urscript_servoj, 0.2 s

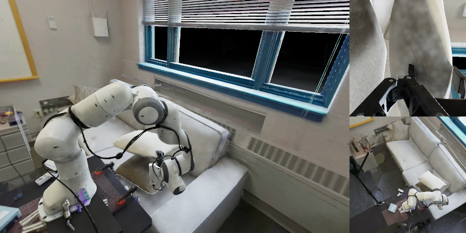R joints -32 57 3 -116 79 97 -82, 481 26 320, 34 93 -12, 7 11 99, 48. Camera -98 -675 1058, 65 62 -44, 71 -70 5
servoj([-0.5647, 0.9954, 0.0494, -2.0265, 1.3707, 1.6980, -1.4363])
rq_move(114)

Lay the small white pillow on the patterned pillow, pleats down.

servoj([-0.5901, 1.0510, 0.0683, -1.9745, 1.3919, 1.6627, -1.4628])
rq_move(228)
